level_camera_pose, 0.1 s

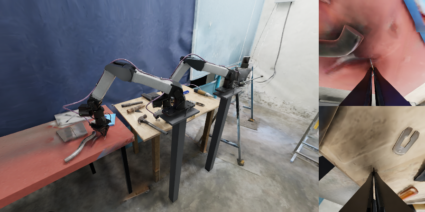R 58 632 872, 6 100 1, -16 0 99, 2. L -349 615 708, 2 100 -1, 53 0 85, 4. Camera 646, 0 50 87, 100 0 0
R514658468506600501484500599002 L413654427502600499553500585004

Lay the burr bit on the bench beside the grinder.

R511650467502600501484500599000 L412646428502600500553500585000
